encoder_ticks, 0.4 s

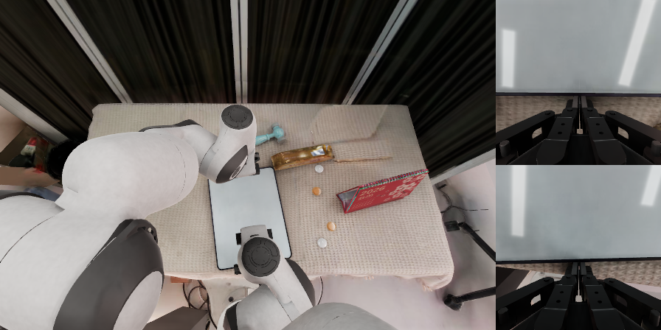R joints 36 11 4 -156 -4 165 -18, 290 0 20, -3 -3 -100, 29 -96 2, 1. L joints -4 33 -10 -116 13 151 92, 592 104 29, 5 0 -100, -33 94 -2, 1. Camera 260 36 843, 39 5 -92, 17 -99 2
2459,2176,2095,269,2001,3929,1844,1,2004,2423,1936,727,2198,3769,3099,1

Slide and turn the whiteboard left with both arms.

2455,2177,2094,267,1998,3938,1850,0,2003,2430,1935,736,2198,3768,3103,0
